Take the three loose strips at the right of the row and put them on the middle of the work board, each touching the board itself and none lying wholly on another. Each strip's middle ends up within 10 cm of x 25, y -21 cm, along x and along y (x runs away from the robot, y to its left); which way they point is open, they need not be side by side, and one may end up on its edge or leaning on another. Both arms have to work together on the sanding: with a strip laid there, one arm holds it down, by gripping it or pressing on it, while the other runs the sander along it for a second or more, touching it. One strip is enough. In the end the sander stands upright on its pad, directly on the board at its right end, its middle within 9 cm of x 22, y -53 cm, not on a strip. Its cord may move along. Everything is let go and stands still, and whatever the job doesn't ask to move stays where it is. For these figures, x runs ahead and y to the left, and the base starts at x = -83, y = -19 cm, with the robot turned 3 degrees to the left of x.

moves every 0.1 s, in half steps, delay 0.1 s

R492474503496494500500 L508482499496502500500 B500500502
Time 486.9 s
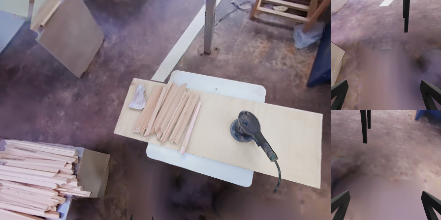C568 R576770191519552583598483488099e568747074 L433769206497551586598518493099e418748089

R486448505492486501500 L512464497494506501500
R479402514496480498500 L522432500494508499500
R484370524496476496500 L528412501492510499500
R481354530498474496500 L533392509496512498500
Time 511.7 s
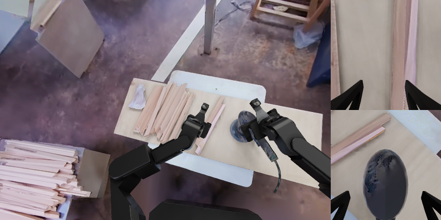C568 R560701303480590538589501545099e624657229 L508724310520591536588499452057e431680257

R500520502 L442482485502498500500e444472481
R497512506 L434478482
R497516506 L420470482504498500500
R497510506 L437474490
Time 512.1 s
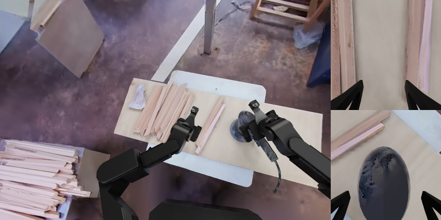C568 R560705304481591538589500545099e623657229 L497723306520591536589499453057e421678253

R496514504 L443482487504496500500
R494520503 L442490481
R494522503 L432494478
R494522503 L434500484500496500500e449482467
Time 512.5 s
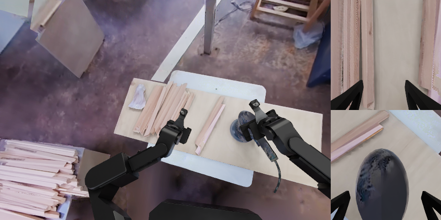C568 R561705304480590538590501544099e623657229 L486721304519590538589500455057e412677248

R494518503 L467512487e472488483
R492516503 L485518491
R490516501 L493516495
R490516501 L489518495
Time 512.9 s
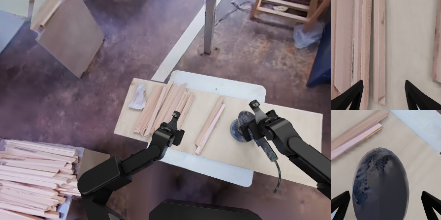C568 R561707305481590538590501544099e623658229 L481723303519590539590500457057e407676245

R490514501 L489520495
R490514501 L487518495
R490514503 L488516497
R490514501 L486516499
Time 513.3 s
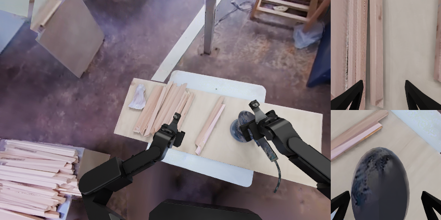C568 R561707305481590538590501544099e623658229 L481727302520590539590499456057e407678244

R490514501 L486514499
R492510501 L486508501
R498504502 L486502501
L486500501
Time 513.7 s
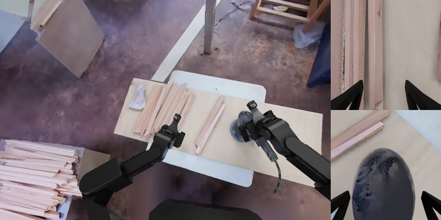C568 R560709305481591538590500545099e622659230 L481729302520590538590499456057e407679244

L488500501
L488500501
L488500501
L488500501
L492500501
hold
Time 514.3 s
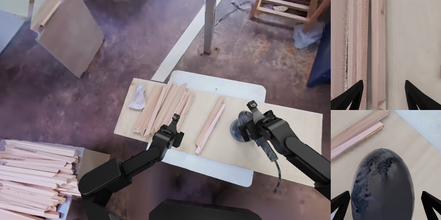C568 R560709305481591538590500545099e622659230 L479729302519590538590499456057e406678244

hold
hold
L500504500500500500482
L500510500500500500482
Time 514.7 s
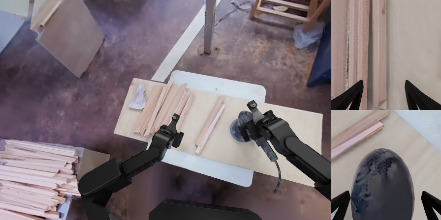C568 R560709305481591538590500545099e622659230 L479729302519590538590499456053e406678244

L500518500498500500491
L500524498
L500522498
L504514498
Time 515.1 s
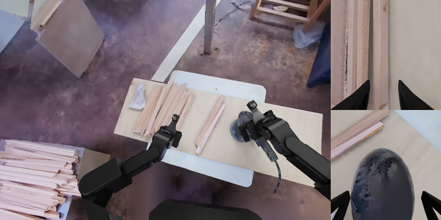C568 R560709305481591538590500545099e622659230 L479732303519590538590499456038e406679243

L504514500
L506514499
L506520497
L508516497
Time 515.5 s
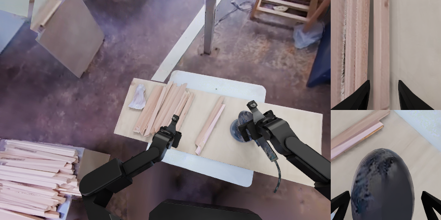C568 R560709305481591538590500545099e622659230 L478734303519590539590500457038e406680243

L508510497
L508504499
L508502499
L508504499
L508502499
L506502499
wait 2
R500500500500498500460 L502500498500500500468
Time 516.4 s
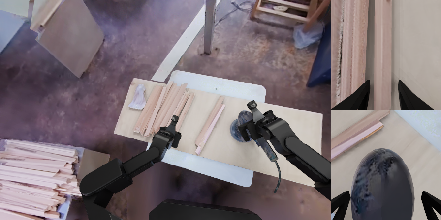C568 R560709305481591538590500545099e622659230 L478735303518591538590500457038e406681243

R498500500500498500460 L504498498500500500468
R500500500500502500460 L506468497500500500482
R504500500498502500460 L508438497500500500487
R504500500498500500460 L508438501504502498487
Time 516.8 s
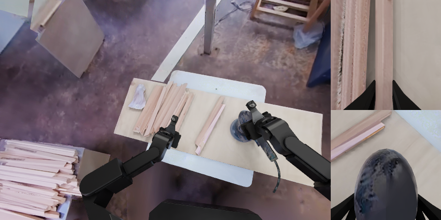C568 R559709305481591538589500545071e622659230 L477735302517592536591500458021e406681243

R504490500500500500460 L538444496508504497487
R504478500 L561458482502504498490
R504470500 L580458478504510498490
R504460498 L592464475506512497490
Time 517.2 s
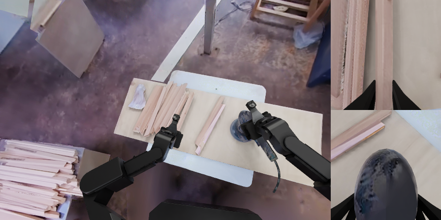C568 R559709305481591537589500546071e622659231 L482728300516592537592500460012e409678246

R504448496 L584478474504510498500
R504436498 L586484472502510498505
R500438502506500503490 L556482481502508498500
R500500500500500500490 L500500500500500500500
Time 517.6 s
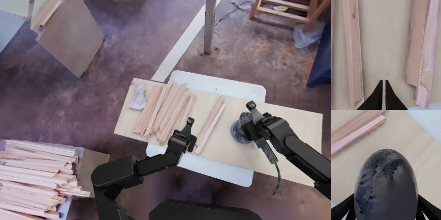C568 R560709303482593532589501545071e622658231 L496727296518592536590500456003e417679251

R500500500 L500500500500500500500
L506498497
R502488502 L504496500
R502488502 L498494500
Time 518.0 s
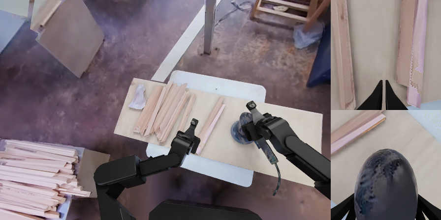C568 R560709303482593532589501545071e622658231 L498727295519592536589499455004e419680252

R500488502 L496494502
R500492500 L482490520502496500519
R500492500504500502490 L468486539502494500519
R500494500506500503490 L461486552502490500540
L451480557504486500532
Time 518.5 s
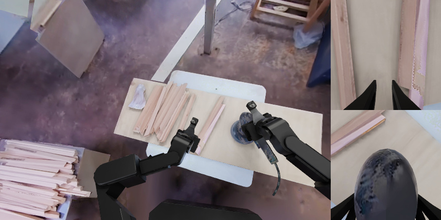C568 R560709303482593533589501545071e622658230 L497728297519592535589499454028e419680252

R502496500 L453476551506488497518
R502494502504500502490 L460476544506490497500
R502496502 L469480531502492500500
R502494502 L478488524502494500509
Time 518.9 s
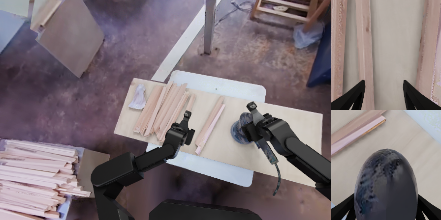C568 R560709302482592534589501545071e622658230 L491727304518591537591499459052e417679251

R500496502504502502490 L482494520504496500509
L483500516504496500505
R500498502504500502490 L483504514
L483508512
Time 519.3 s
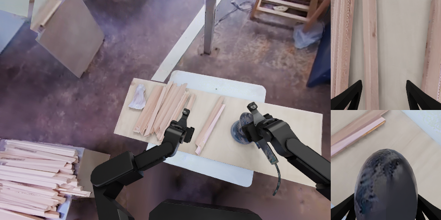C568 R560709302481592536589501545071e623658229 L491727307517591539591500460060e417679251

L481512510500494500500
L483512508
L486506503
L488500505
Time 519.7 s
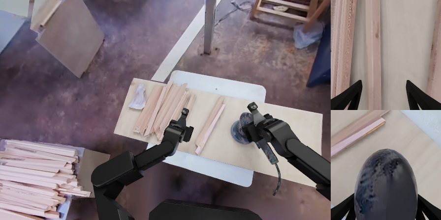C568 R560709303481591536589501545071e623658229 L490729308517591539592500461060e417679251

L488498503
L488498503
L488498503
L488498503
L490498503
L494498503
L498500500
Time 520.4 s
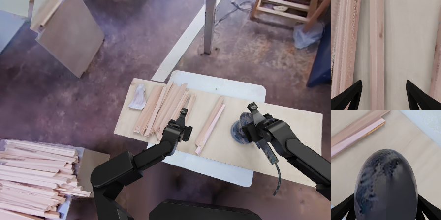C568 R560709303481591536589501545071e623659229 L488729309516590539592500462060e416679250

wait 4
L498508500500500500496
L500514500
L500522498
L500520500
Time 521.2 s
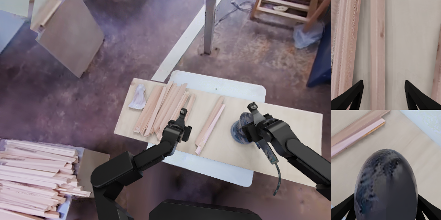C568 R560709303481591537589501545071e623659229 L488731309517590540593500462056e416680250

L502516500
L502514500
L504516498
L506518497
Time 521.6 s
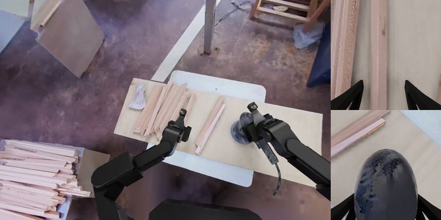C568 R560709303481591537589501545071e623659229 L487734309517590540593499462056e416682250

L506516497
L508510499
L508504497
L510502497
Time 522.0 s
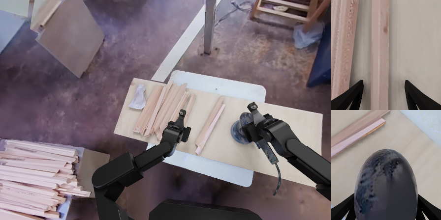C568 R560709303481591537589501545071e623659229 L487736309516590540593499463056e416683249

L510502497
L510502497
L510502497
L510502497
L506500497
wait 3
L502500500500500500460
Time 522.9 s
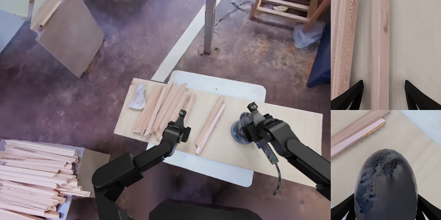C568 R560709303481591537589501545071e623659229 L487736309516590540593500463056e416683249

L502500500500500500460
L502500500500500500465
L502500500500500500486
R500486500 L502500500500502500487
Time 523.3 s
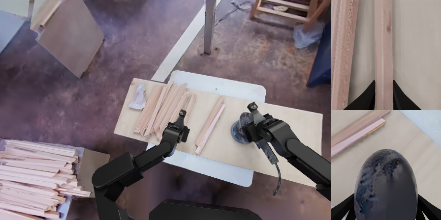C568 R560709303481591537589501545071e623659229 L487736309516590540593500463021e416683249

R500472498 L502500500500500500487
R504450500 L500470500
R506428503 L502440500
R521428512508496501490 L531434493502504498490
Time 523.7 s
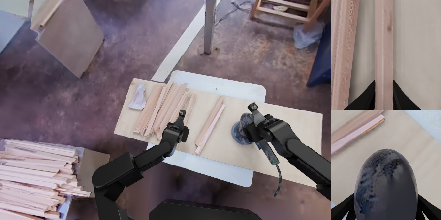C568 R561709301482593533590502544071e624658229 L486735308515591538593500463021e416682250

R534430523512494503490 L561436490506508497490
R538436524512498503490 L569456483502510498490
R537440527510500503490 L582472476502512498490
R526440524510498503490 L580478478502510498490
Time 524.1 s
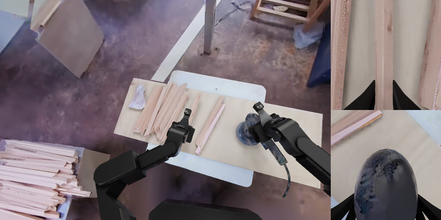C568 R566707301480593532587502549071e626657226 L494728306515592537593500462021e421679253

R520440524510500503490 L580482476502510498490
R510438521512500503490 L584480478504510498490
R502438520512500503490 L582480476504512498490
R496438518512500503490 L580480478502510498490
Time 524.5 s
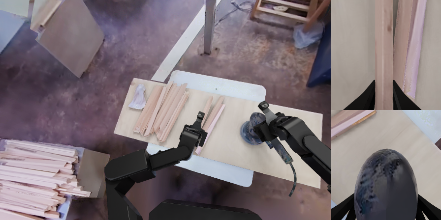C568 R570707302480593531587502550071e628656225 L507728301517592536591499458021e430680256

R494438521513500505490e498464498 L578480479502510500490
R494438519513500505490e498462498 L581480480504510500490
R498440518510500501490 L577482483504508500490
R497456514508500501490 L573492485502506500490
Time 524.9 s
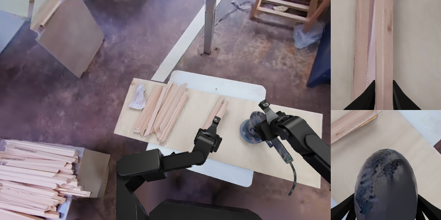C568 R570703303479592533587502550071e627654224 L522727296520592535588499453021e441680260

R499480508 L567498488
R496496502 L559500490502504500490e555486509
R496498500 L539498492e535484507
L516504504
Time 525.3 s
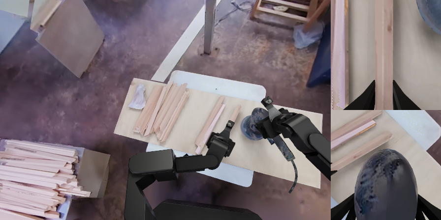C568 R570700304479591536587501549071e628652224 L534730291520592533587499450021e452681261

R498496502 L507510511
R498496500 L505518508
L506522499
L508522495
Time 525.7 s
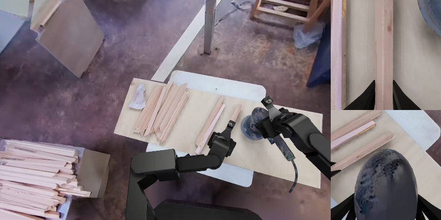C568 R570699304479591536587501549071e627652224 L534732293520592535587500451021e453681261

L508514497
L508510499
L508512499
L508514497
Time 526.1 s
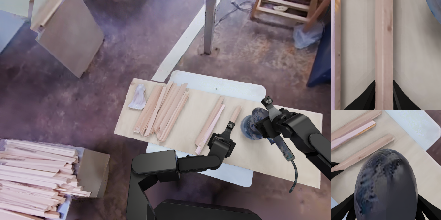C568 R570700304479591536587501549071e627652224 L534735293520592535587500451021e453683261

Re498488500 L506514497
Re498488500 L506510497
L506508495
L506506495
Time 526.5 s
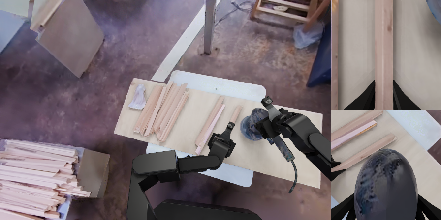C568 R570700304479591535587501550071e627650224 L535736293521591536587500450021e454684261

L506506495
L506506495
L504506496
L504506496
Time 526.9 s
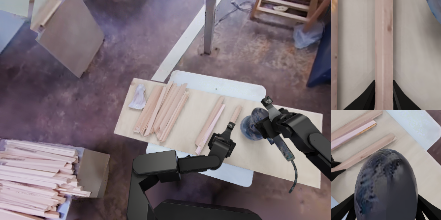C568 R570700304479591535587501550071e627650225 L535736293521591536587500451021e454684261

L504504496
L502506496
L502504496
L502504496
R473500515 L502504496
R448500529498500496490 L502504496
R448500527 L502504496
R436496528 L502504496
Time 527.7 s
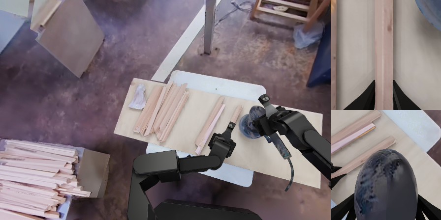C568 R566700307480592535588501548071e624650228 L535736293521591536587500450021e454685261

R443498532500500496490 L500504496
R442500542 L498504498
R458498528 L498504498
R470520519500500498490 L498504498
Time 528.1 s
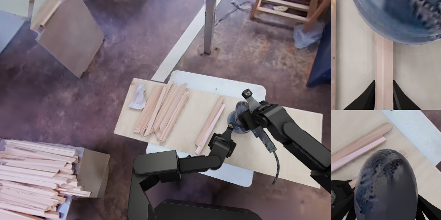C568 R554700312481592534587499550071e614650236 L536736293521591536587500450021e454685261

R480544518 L498504498
R493556515 L498504498
R498562502492502497490 L498504498
R502548502492500497490 L498504498
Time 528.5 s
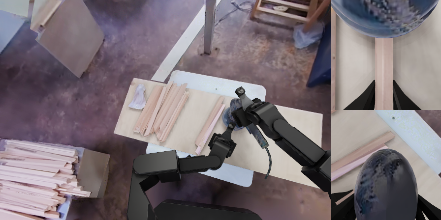C568 R551703316482591536587498549071e610651239 L536736293521591536587500450021e454685260

R507528515 L498504498
R512520523 L498504498
R516518525 L498504498
R518518524 L498504498
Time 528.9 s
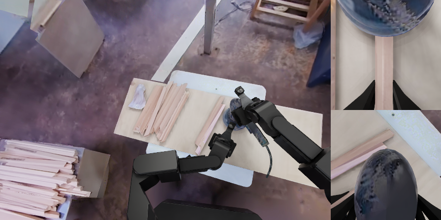C568 R552706319482592535587498550071e608652240 L536736293521591536587500450021e454685260

R516518525 L498504498
R514518525 L498504498
R514518525 L498504498
R514518525 L498504498
